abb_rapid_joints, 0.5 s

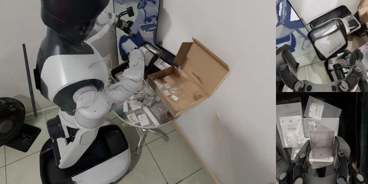R joints -13 -115 -18 -33 -16 -28 47, 378 236 37, -2 37 -93, 100 7 0, 52. L joints 81 -51 -111 -125 36 -3 -75, 456 348 320, 79 -21 -58, -26 -97 1, 120. Camera 13 -621 1032, 26 54 -80, 90 -44 0
T_ROB_R: MoveAbsJ [-13.2,-114.8,-18.3,-33.5,-16.1,-28.5,47.5], vmax, fine, tool0;
T_ROB_R: g_MoveTo 52.1;
T_ROB_L: MoveAbsJ [81.1,-51.0,-111.5,-125.4,35.6,-3.3,-74.7], vmax, fine, tool0;
T_ROB_L: g_MoveTo 120.2;

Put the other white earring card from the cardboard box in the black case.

T_ROB_R: MoveAbsJ [-15.3,-115.4,-15.1,-31.3,-20.0,-30.1,48.1], vmax, fine, tool0;
T_ROB_R: g_MoveTo 64.8;
